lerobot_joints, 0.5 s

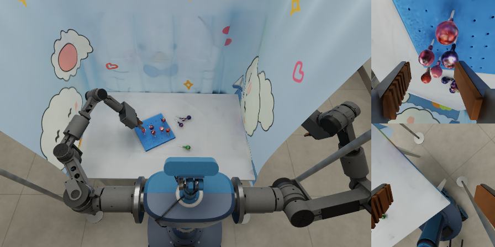R joints 54 19 -100 -70 -121 -100, 300 -494 382, 30 1 -95, -67 -71 -22, 68. L joints -1 54 -52 57 -87 53, 451 257 134, -9 -53 -84, 92 27 -28, 36. Camera -174 26 1229, 50 -2 -86, 0 -100 2
{"right_j1.pos": 54.1, "right_j2.pos": 19.2, "right_j3.pos": -100.1, "right_j4.pos": -69.6, "right_j5.pos": -120.9, "right_j6.pos": -99.9, "right_grip.pos": 100, "left_j1.pos": -0.7, "left_j2.pos": 54.3, "left_j3.pos": -52.5, "left_j4.pos": 57.4, "left_j5.pos": -86.8, "left_j6.pos": 53.3, "left_grip.pos": 53}

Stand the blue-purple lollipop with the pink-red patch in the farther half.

{"right_j1.pos": 54.1, "right_j2.pos": 19.2, "right_j3.pos": -100.1, "right_j4.pos": -69.6, "right_j5.pos": -120.9, "right_j6.pos": -99.9, "right_grip.pos": 100, "left_j1.pos": -1.2, "left_j2.pos": 54.8, "left_j3.pos": -51.6, "left_j4.pos": 57.2, "left_j5.pos": -87.7, "left_j6.pos": 112.5, "left_grip.pos": 53}
